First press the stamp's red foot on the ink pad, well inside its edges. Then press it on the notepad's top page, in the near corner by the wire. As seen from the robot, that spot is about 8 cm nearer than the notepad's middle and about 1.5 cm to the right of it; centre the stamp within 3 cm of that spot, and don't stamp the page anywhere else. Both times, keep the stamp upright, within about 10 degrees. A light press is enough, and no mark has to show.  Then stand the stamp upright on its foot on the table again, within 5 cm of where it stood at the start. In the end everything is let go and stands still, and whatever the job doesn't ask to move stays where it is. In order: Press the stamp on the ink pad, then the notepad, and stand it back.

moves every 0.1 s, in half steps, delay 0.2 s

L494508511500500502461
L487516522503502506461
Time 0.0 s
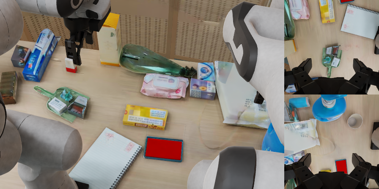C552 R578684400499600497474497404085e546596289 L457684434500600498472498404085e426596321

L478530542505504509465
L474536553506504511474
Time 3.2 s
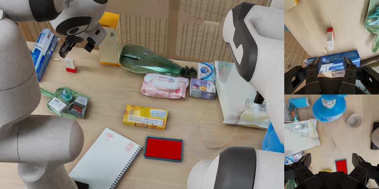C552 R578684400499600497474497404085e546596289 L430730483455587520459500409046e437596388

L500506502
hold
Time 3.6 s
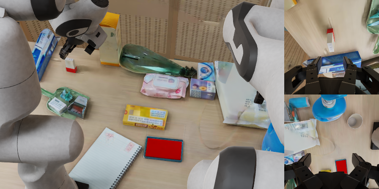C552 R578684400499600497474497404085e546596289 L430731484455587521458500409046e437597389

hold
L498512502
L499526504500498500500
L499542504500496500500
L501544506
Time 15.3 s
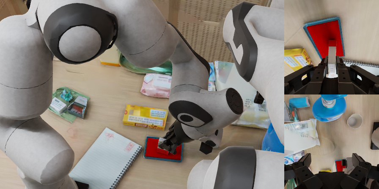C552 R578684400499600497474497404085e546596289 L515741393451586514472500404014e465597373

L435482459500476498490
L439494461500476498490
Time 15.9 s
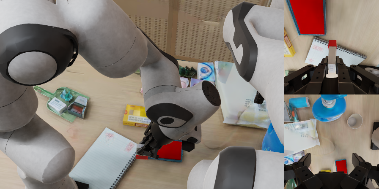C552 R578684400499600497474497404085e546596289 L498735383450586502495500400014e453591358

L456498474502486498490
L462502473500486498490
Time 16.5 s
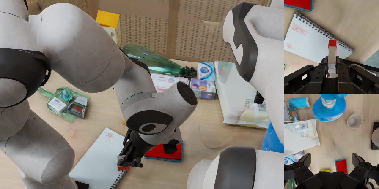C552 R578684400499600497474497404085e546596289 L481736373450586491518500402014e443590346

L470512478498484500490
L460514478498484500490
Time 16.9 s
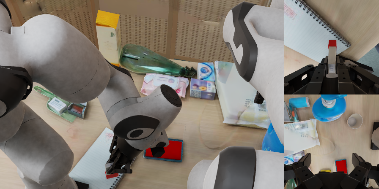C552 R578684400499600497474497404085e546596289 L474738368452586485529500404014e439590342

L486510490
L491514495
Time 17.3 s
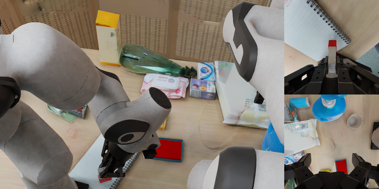C552 R578684400499600497474497404085e546596289 L471739366453587484532500405014e437590341

L493514495
L493514495500498500490
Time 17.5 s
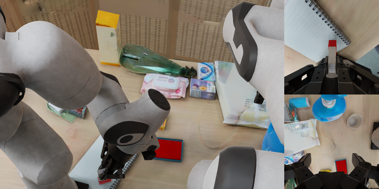C552 R578684400499600497474497404085e546596289 L470741366453587483533500406014e438590342

L495510497
L498506500
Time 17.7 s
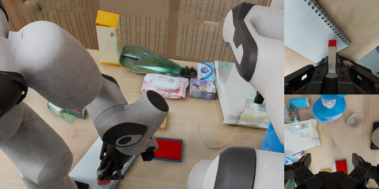C552 R578684400499600497474497404085e546596289 L469742365453586483534500406014e440590342

hold
hold
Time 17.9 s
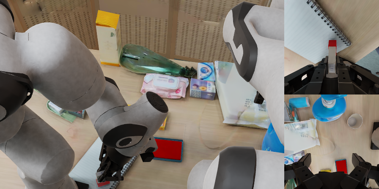C552 R578684400499600497474497404085e546596289 L469743365453586483534500406014e441590341

Le497498505
Le496498511
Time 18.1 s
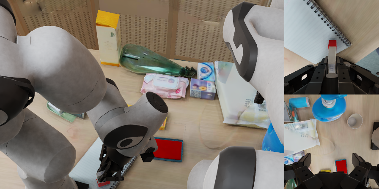C552 R578684400499600497474497404085e546596289 L470743365453587483534500406014e442590340

Le496498515
Le496498515
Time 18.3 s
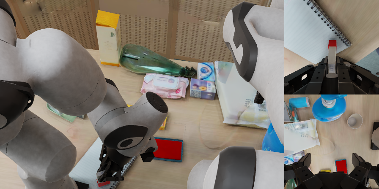C552 R578684400499600497474497404085e546596289 L469743365453586483534500406014e442590340

L498502500
L498506500
L500508500
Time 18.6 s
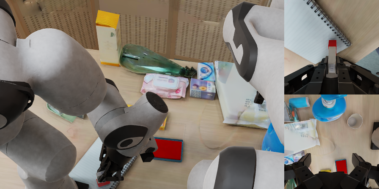C552 R578684400499600497474497404085e546596289 L469743365453586483534500406014e442591339

L502508500
L502510498
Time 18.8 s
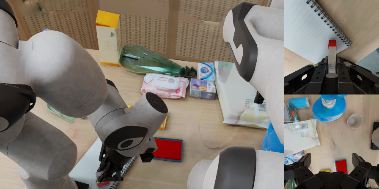C552 R578684400499600497474497404085e546596289 L469743365453586483534500406014e443591339

L500510498
L500510500
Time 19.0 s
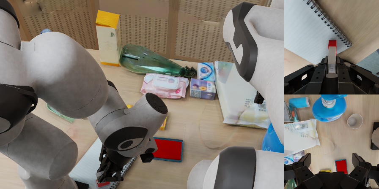C552 R578684400499600497474497404085e546596289 L469744365453587483534500406014e444591339

L500500500
hold
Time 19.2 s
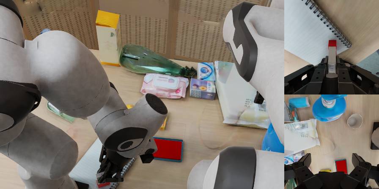C552 R578684400499600497474497404085e546596289 L469745365453586483534500406014e444591340

hold
hold
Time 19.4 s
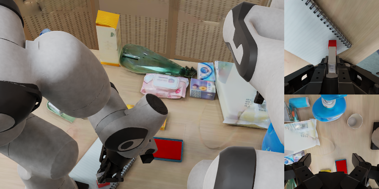C552 R578684400499600497474497404085e546596289 L469745365453587483534500406014e444591339

L500502500
L500504500e508498515
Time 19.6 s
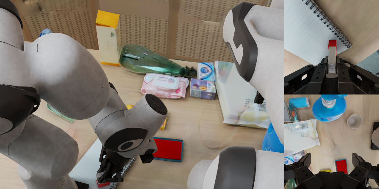C552 R578684400499600497474497404085e546596289 L469745365453587483534500406014e444591339

L500504500e506498515
L500504500
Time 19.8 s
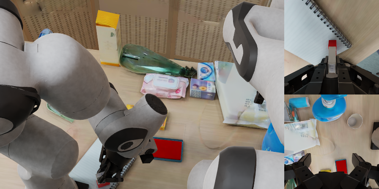C552 R578684400499600497474497404085e546596289 L469745365453587483534500406014e444591339

L500504500
L500504500
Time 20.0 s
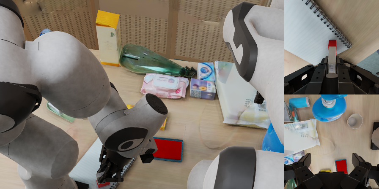C552 R578684400499600497474497404085e546596289 L469745365453586483534500406014e445591339

hold
hold
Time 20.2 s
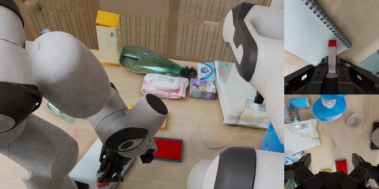C552 R578684400499600497474497404085e546596289 L469745365452586483534500406014e445591339

hold
hold
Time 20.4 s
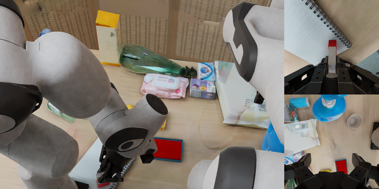C552 R578684400499600497474497404085e546596289 L469745365452586483534500406014e445591339

L500488502500502500490
L499472504
L487452536500512500490
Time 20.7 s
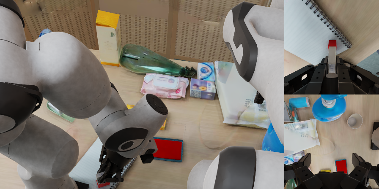C552 R578684400499600497474497404085e546596289 L469744365453586483534500406014e444591337

L479446564500520498490
L471462577500518500490
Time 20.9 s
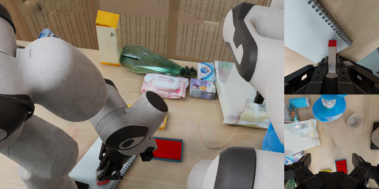C552 R578684400499600497474497404085e546596289 L469740368452586485530500405014e439592331

L474478571498514500490
L478486566500514500490
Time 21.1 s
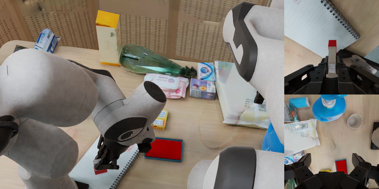C552 R578684400499600497474497404085e546596289 L466735376451587489523500403014e437594326

L487490548500510500490
L485490549500510500490
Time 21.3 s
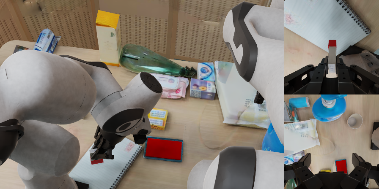C552 R578684400499600497474497404085e546596289 L463733383451587490518500402014e438595324

L482492557500514500490
L477490574500516500490
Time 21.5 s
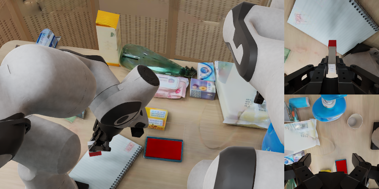C552 R578684400499600497474497404085e546596289 L462732387450586493515500401014e439594325

L483494551500510500490
L487496546500510500490
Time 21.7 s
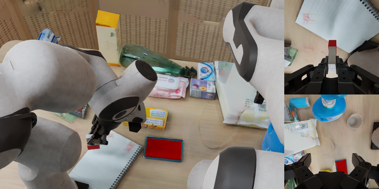C552 R578684400499600497474497404085e546596289 L459731395450586496509500400014e441594326

L484494557500514500490
L477494572500516500490
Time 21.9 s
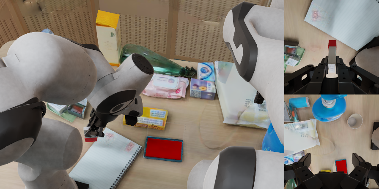C552 R578684400499600497474497404085e546596289 L458731399450586497505500400014e443594328

L484498553498510498490
L487498548500510500490
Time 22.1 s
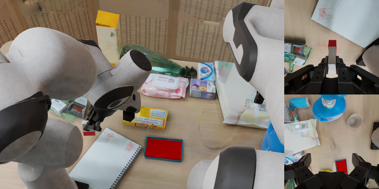C552 R578684400499600497474497404085e546596289 L455730406450586500500500400014e445593330

L484494557500514500490
L479492572500516500490
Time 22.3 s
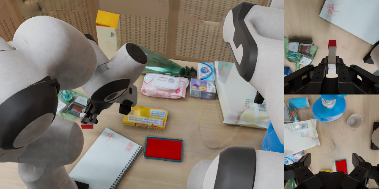C552 R578684400499600497474497404085e546596289 L454729410450586502496500400014e447593333

L483498551500510498490
L485498549500510500490
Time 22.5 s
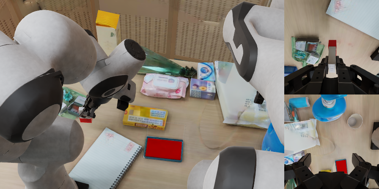C552 R578684400499600497474497404085e546596289 L451728418450586504491500400014e448592336

L484494557500514500490
L477492574500516500490
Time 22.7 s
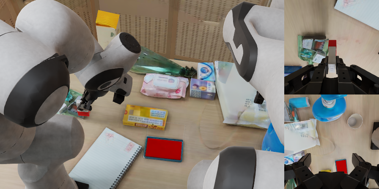C552 R578684400499600497474497404085e546596289 L450728422450586506487500401014e449591339

L484498553500510498490
L487498546500510500490
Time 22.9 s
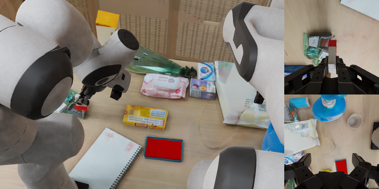C552 R578684400499600497474497404085e546596289 L448727430451586509481500402014e449591343

L486494557500514500490
L479492574500516498490
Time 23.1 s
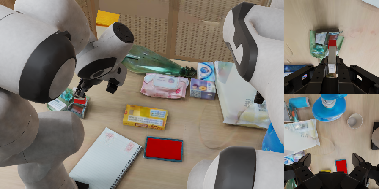C552 R578684400499600497474497404085e546596289 L446727433451586511478500402014e449590347

L484500553500510498490
L487500548500512500490
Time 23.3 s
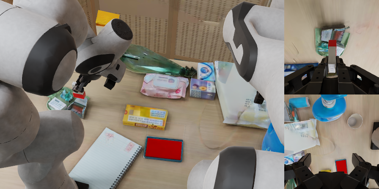C552 R578684400499600497474497404085e546596289 L444725441452587513472500404014e448590351

L486494557502514500490
L479492574502514498490
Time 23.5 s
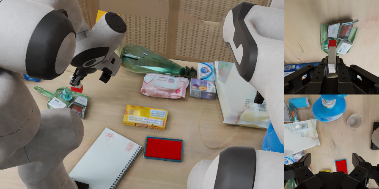C552 R578684400499600497474497404085e546596289 L443725445452586515469499405014e447590355

L481498551500510498490
L487502548500506500490
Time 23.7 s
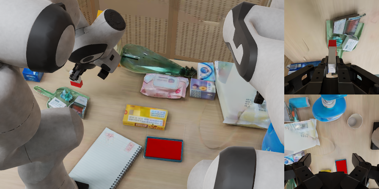C552 R578684400499600497474497404085e546596289 L440724453453587518464500407014e446590359

L486500557500506500490
L477498574
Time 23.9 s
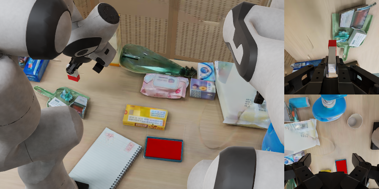C552 R578684400499600497474497404085e546596289 L439724456454587519461500408014e444590363

L484504553
L489510546
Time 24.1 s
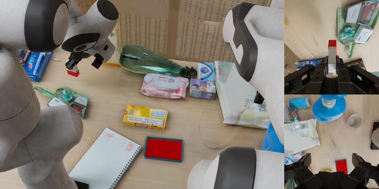C552 R578684400499600497474497404085e546596289 L436723464454587520461500408014e441590368

L488516552
L478524570
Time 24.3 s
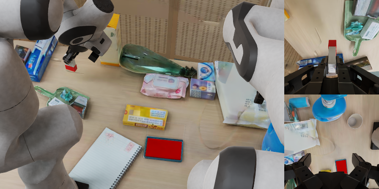C552 R578684400499600497474497404085e546596289 L435724468454587520460500408014e439591374

L482520553
L490532538
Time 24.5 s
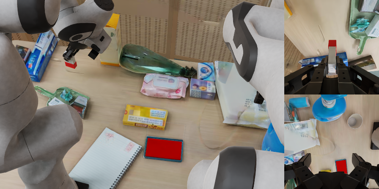C552 R578684400499600497474497404085e546596289 L432726475454587520460500408014e435593380

L495544533
L492560540
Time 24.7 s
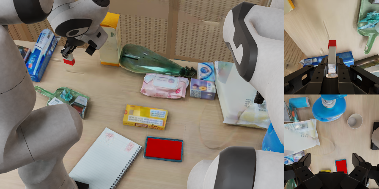C552 R578684400499600497474497404085e546596289 L431728479454587520460500408014e432595386

L493544531
L496528515
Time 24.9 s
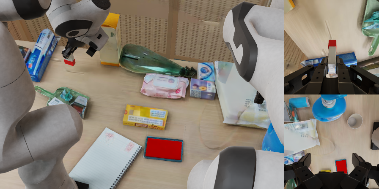C552 R578684400499600497474497404085e546596289 L430735482455587519460500408014e429598391

L505526503e507512519
L502536502e504516528
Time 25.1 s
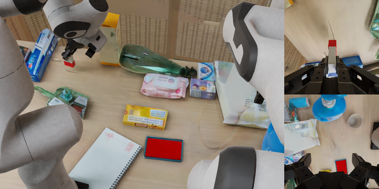C552 R578684400499600497474497404085e546596289 L429737484454587520460500408014e428600395

L503534506
L499522508
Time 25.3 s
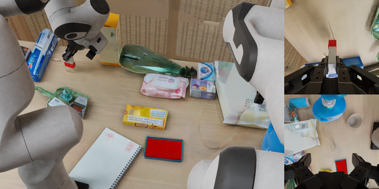C552 R578684400499600497474497404085e546596289 L430741484454587519460499408014e428601397

L501514504
L502514502
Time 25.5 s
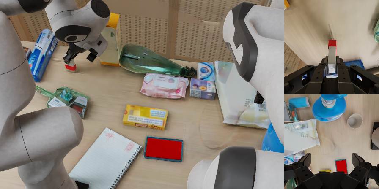C552 R578684400499600497474497404085e546596289 L429742485454587520460500408014e428603399

L504516501
L505518503
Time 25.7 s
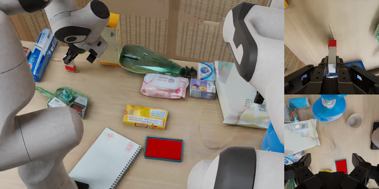C552 R578684400499600497474497404085e546596289 L429743485454587520460500408014e428603400

L505520503
L503514504
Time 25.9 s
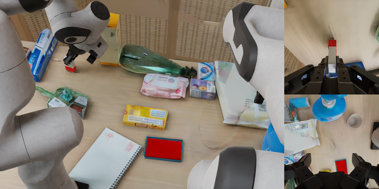C552 R578684400499600497474497404085e546596289 L429745484454587519460500408014e427604401

L502508502
L502504502
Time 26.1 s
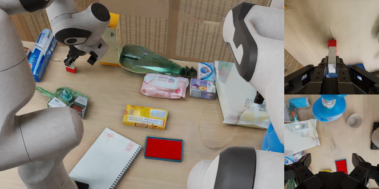C552 R578684400499600497474497404085e546596289 L429746485454587520460500408014e427605402

L502504500
L502504500
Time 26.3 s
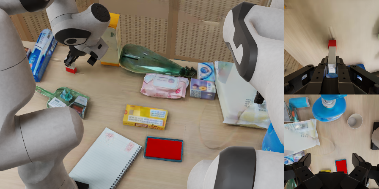C552 R578684400499600497474497404085e546596289 L429746485454587520460500408014e427605402

L502504500
L502504500
L502504500
L502504500
